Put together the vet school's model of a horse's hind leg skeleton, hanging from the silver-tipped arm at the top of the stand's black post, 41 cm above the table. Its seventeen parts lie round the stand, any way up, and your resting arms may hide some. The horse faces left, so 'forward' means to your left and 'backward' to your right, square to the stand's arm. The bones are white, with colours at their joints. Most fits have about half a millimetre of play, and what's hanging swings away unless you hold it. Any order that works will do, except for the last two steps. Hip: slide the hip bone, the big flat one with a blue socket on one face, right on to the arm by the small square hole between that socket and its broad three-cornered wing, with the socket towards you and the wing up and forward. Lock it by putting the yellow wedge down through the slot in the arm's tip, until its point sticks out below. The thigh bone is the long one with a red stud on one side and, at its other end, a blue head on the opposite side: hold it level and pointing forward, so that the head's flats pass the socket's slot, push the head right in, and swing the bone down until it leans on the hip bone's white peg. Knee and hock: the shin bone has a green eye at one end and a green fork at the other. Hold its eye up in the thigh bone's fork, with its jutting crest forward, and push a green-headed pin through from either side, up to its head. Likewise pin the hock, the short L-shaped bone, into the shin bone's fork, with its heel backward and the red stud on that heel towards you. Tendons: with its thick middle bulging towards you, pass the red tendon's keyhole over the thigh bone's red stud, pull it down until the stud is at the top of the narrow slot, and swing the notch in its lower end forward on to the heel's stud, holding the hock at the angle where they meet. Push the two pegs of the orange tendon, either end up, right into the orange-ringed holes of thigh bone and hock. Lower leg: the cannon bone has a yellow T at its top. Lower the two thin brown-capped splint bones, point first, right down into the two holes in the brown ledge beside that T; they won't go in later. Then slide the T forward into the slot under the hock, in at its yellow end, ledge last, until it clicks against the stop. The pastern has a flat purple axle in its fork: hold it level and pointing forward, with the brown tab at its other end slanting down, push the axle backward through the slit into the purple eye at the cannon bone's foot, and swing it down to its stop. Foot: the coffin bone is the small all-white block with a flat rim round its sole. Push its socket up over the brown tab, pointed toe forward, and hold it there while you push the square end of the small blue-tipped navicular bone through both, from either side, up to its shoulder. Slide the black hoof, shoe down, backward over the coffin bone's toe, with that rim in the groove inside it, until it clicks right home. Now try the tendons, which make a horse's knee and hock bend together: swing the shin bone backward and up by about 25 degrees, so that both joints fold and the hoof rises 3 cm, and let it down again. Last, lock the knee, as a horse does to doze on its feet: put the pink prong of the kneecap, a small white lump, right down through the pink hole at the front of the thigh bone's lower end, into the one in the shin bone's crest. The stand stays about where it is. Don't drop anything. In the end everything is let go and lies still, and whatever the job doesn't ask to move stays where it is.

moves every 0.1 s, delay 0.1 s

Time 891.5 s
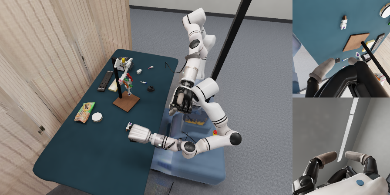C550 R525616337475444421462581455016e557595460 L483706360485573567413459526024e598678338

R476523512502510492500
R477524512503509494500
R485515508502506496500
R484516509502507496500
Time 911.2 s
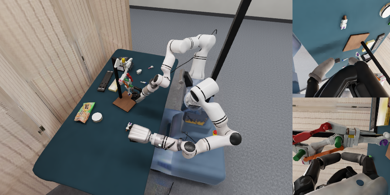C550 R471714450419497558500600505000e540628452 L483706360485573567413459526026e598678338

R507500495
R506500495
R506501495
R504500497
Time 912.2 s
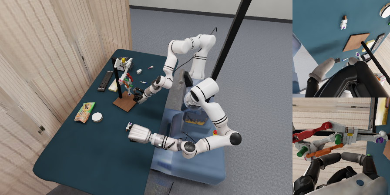C550 R475715448419498559501600505000e541627451 L483706361486572568412459525026e597677337

R505505503494505498500 L485502520503504496500
R506505504494506498500 L484502519503504495506
R508507504492508498500 L480503524506504493506
R509508505490509498500 L476504529506506493505
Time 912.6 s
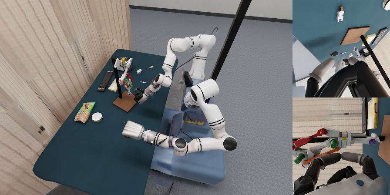C550 R478717450425506566503600495000e540626453 L476707369495567574411464527027e589675330

R505505503494505498500 L485503518503504496500
R505504502494505498500 L485503518504504496505
R508505503492508498500 L480504523506504493505
R509506504491510498500 L476504529507506492500
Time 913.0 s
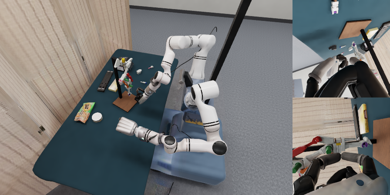C550 R481719451432515571505599484000e539624456 L469709378505561579409469529029e576674325

R505504502494506499500 L484502518504504496500
R505504502494506498500 L485502518504504496505
R508505503492509498500 L482504524507505493505
R509505503491510498500 L479504529507507492500
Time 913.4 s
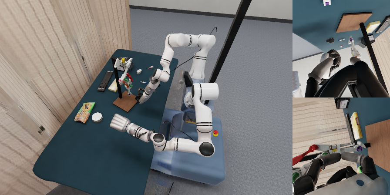C550 R484721452440523577505597474000e537622460 L461710386515553583409475532031e562673323

R509505502490509497500 L480504530508507492506
R509505502489511497500 L481504532508507491506
R507504502491510498500 L485503528507506492500
R508504501491510498500 L487503530508507492505
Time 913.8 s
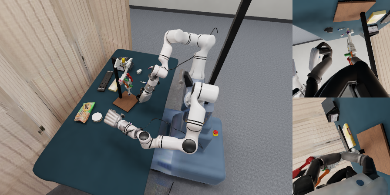C550 R488723453453536580503592461000e536620465 L454712398528541587409482538034e545673326

R510504501490511498500 L487504533509507491505
R507503501492509498500 L492503530508506493500
R506502501492509498500 L495502530508506493506
R508503501490512498500 L495504533509507490506
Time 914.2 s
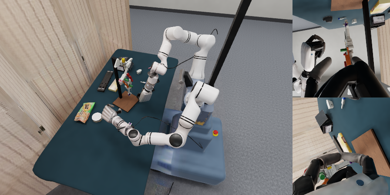C550 R491725453465547581500587450000e535618469 L449713409539527588411487543037e533675334

R506502501492510498500 L497502531508506492500
R505501501492509498500 L501501532507506493505
R507501500491511498500 L503502534508506492505
R506501500492510498500 L504502534508506492500
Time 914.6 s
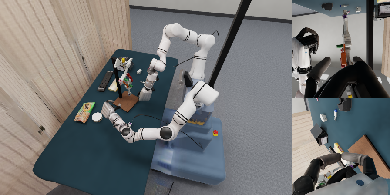C550 R495726453479558579494580440000e534616474 L448715420548513587413493549039e523676344

R505501501493509498500 L506501535508506492500
R506501502492510498500 L507500536508506492500
R505500501491511498500 L510500539508506492500
R506500502490512498500 L511500538508506493500
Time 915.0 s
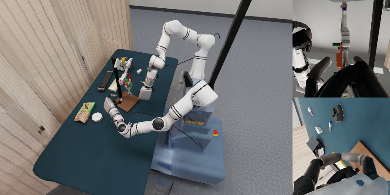C550 R497726453491567574488573433000e534614480 L450716434555498583417497555040e516677358

R507500502489514497500 L512500538508506493500
R504500502493510498500 L509498527505504495500
R503499502492510498500 L513496523502502498500
R506499501490513497500 L515496522
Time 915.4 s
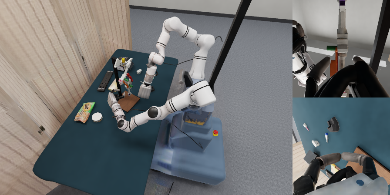C550 R500726453505575565479565427000e534612486 L454715446560486579420499560040e512677371

R506499504488516497500 L518498520
R506499503488516497500 L515500517
R505498506488516497500 L511500513
R505497505488516497500 L509500511
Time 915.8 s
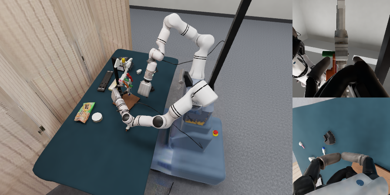C550 R503726454521584550466554423000e535611494 L460714454559486579420499560040e518682362

R504497507488517497500 L504500505500500500460
R504497507488516497500 L502501502500500500460
R504497509488516498500 L500501500500500500479
R504497508487516498500 L499501499500500500479
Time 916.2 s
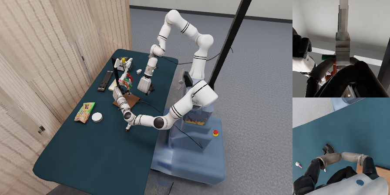C550 R506725456534590529451543424000e538611505 L462714457560486579420499560027e519683361

R502497510487516498500 L499500499500500500479
R502496512487517498500
R502495513487516499500
R501495514487516500500
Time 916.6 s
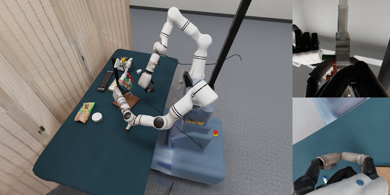C550 R507724460540591504435531430000e542613518 L462714457560486579420499560027e519683361

R499495517487516502500
R498495519487516503500
R497494523487516504500
R496494525488515505500
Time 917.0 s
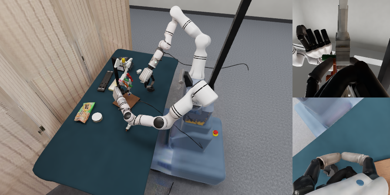C550 R508722465537591481422519440000e550618531 L462714457560486579420499560027e519683361

R495493530489516507500e539517531
R494493533490516508500e540515525
R495493537493514510500
R496493538494514510500
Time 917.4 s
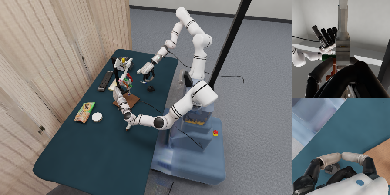C550 R505719477520588457409501459000e567626545 L462714457560486579420499560027e519683361

R498495527496509507500
R499495527498508507500
R499494532498510509500
R501495534498511508500
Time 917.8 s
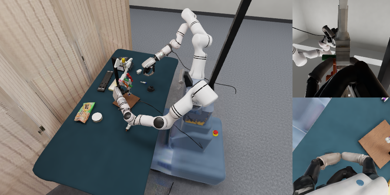C550 R504716489504587450404488473000e579630550 L462714457560486579420499560027e519683361

R503496534500510508500
R505495534500510508500
R507495537501510508500
R505497522501506505500
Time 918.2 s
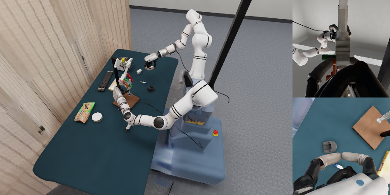C550 R505714503486585450404477487000e589632551 L462714457560486579420499560027e519683361

R507497522501506505500
R510495529502507507500
R513496536503509508500
R510497523502506505500
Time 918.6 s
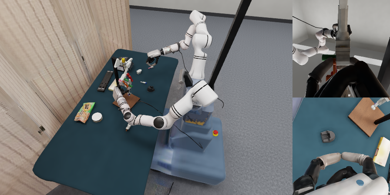C550 R508712514474585454405469496000e597633551 L462714456560486579420499560027e519683361

R513497522503506505500
R517495527504507506500 Le498496497
R520495532505509506500 Le497496497
R514496521504506505500
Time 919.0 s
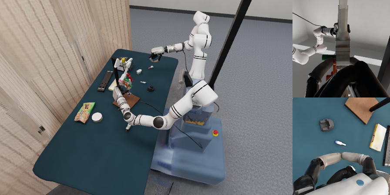C550 R514710525463584461408461503000e604634550 L462714456560486579420499560027e519683361

R517495519504506505500
R522494521505506505500
R523495522505506505500
R519496518505505504500
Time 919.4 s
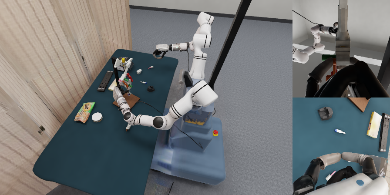C550 R521707533454583470412454509000e610634549 L462714456560486579420499560027e518682361

R511498510502503502500
R510498507502502501500
R511497506503502502500
R512497507503503502500
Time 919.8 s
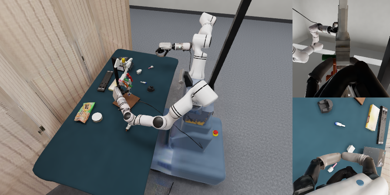C550 R526706538450583475414450510000e614635547 L462714456560486579420499560027e518682361

R510498505502502501500
R508499504501501501500
R507499504502501501500
R506499504
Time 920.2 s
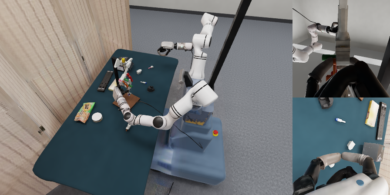C550 R529705540447582479415448511000e617635546 L462714456560486579420499560027e518682361

R506499503501501501500
R507498503502502501500
R505499502
R503500500e498499501
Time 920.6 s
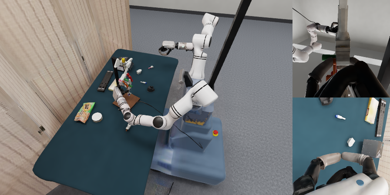C550 R531704541446582482416447511000e618635546 L462714456560486579420499560027e518682361

hold
hold
hold
hold
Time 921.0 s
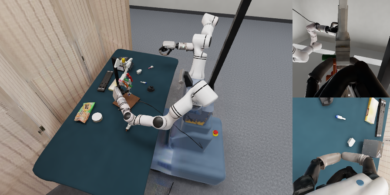C550 R531705541446582482416447512000e618635546 L462714456560486579420499560027e518682361

L500500500500500500521
L500500500500500500521
L500500500500500500517
L502499501500501500505
L498500496
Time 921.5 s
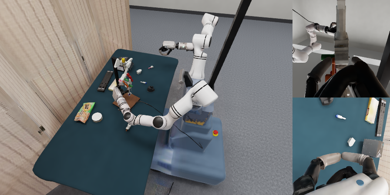C550 R532705541446582482416447512000e618635546 L462714456559486579420499560035e518682361

L494501491
L489501487
L490500488
L492500490
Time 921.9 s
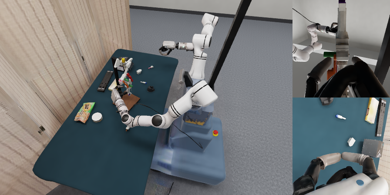C550 R532705541446582482416447512000e618635546 L459715452560487579420499560035e516681362

L496499495
L497499496
L496499495
L495500494
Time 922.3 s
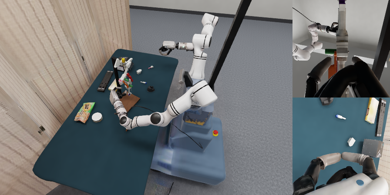C550 R532705541446582482416447512000e618635546 L457715450560487579420499560035e515679365

L496499495
L497499496
L497499496
L498499498
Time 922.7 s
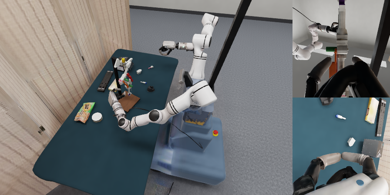C550 R532705541446582482416447512000e618635546 L455716447560487579420499560035e513678368

hold
hold
hold
hold
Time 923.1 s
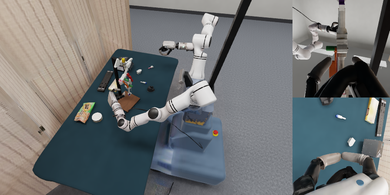C550 R532705541446582482416447512000e618635546 L455716446560487579420499560035e512677370

L495494486500499504500
L488489471499498507500
L482484455498496510505
L481480449497496512505
L483478445496496513505
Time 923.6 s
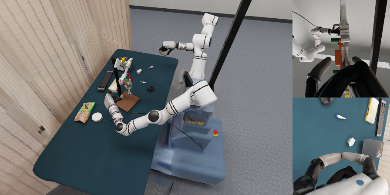C550 R532705541446582482416447512000e618635546 L450711434559495581419491558036e512675364

L485477445496497513500
L488476445496497514505e497482482
L490473447495498514500
L494471448494499515500
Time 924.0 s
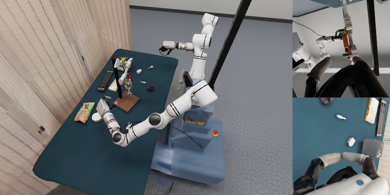C550 R532705541446582482416447512000e618635546 L444702413554511583420479556038e511668355

L496469448494499515500
L501464452495500516500
L503462454495501517500
L508460462495503518505
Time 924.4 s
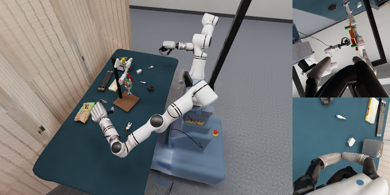C550 R532705541446582482416447512000e618635546 L444691396550528582424468557039e512661348

L510458468495505518505
L514457480496508518505
L517457489498509517500
L520458500500511516505
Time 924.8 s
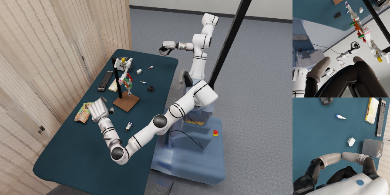C550 R532705541446582482416447512000e618635546 L449672383544548576441452565041e513652341

L521459507501512516500
L523460517502514515500
L525461522503514514500
L527463527505515513505
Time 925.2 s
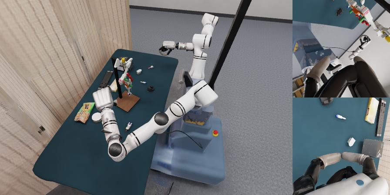C550 R532705541446582482416447512000e618635546 L457656387545556569464440572042e513647340

L527466528506514512505
L528468531508514510500
L529468533509515509500
L530471535509516507500
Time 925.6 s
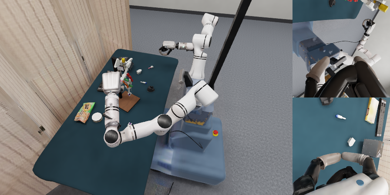C550 R532705541446582482416447512000e618635546 L469642399550557565490430570044e515646338

L531471537509516507500
L533472539510516505505
L534473539511516504505e490513517
L535475540511517502505e488515521
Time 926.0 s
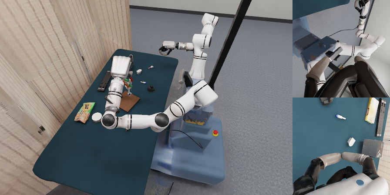C550 R532705541446582482416447512000e618635546 L481630414559554560511421560045e512648342

L535477542510517501500
L536480544509516499505
L536482544509515497500
L535486546507514495500
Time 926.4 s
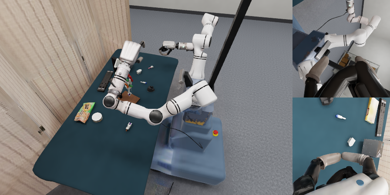C550 R532705541446582482416447512000e618635546 L495621431572546552523413544047e508653352

L533490548505513494500
L531497550502511492505
L529503552499510491505
L524512553496507491505
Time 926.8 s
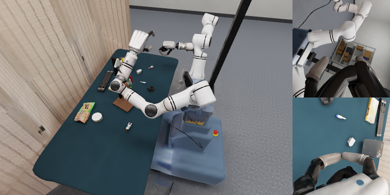C550 R532705541446582482416447512000e618635546 L508618451583536542521409535049e505659364

L521519553494504492500
L517527551491502492500
L514531549489501492500
L509537545488498494500
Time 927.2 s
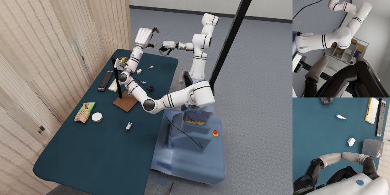C550 R532705541446582482416447512000e618635546 L515626472589529535512411543050e504664375

L507541542487497495500
L504545537486496495505
L502548535486496496505
L499551530486495498505
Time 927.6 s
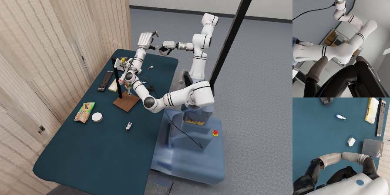C550 R532705541446582482416447512000e618635546 L517643488590529534503420559051e506667380

L497553527485494498500
L494555522485494498505
L493556519485494499500e505510507
L492557516485494500500
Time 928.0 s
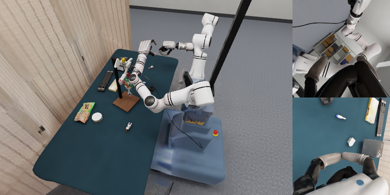C550 R532705541446582482416447512000e618635546 L515664498588533535496433574053e507670383

L492558513486493501500
L491558509485493500500
L490559506485494500500
L488559502485494501505
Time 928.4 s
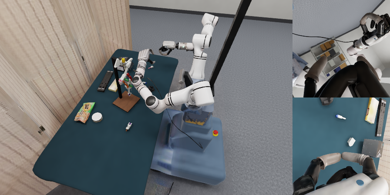C550 R532705541446582482416447512000e618635546 L511687503584541535489450586053e509673385

L489558499485494502505
L489558496485494502505
L488558494485494502500
L488557491485494503505
